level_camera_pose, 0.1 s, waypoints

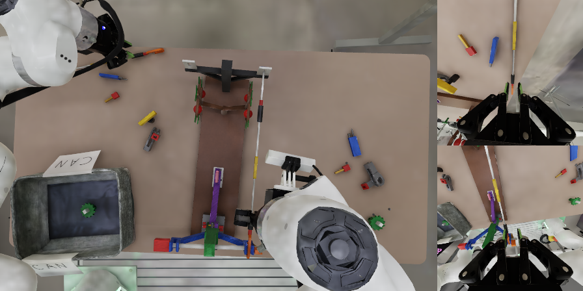R 80 595 -133, -4 99 -15, 99 2 -13, 31. L -266 794 280, 26 96 8, -20 -2 98, 26. Camera 852, -2 100 2, 100 2 0
R520649217496599485599502487031 L434699320526596508480498598026

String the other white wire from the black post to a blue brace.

R528653217499600491597499478031 L434698320526596507480498598026
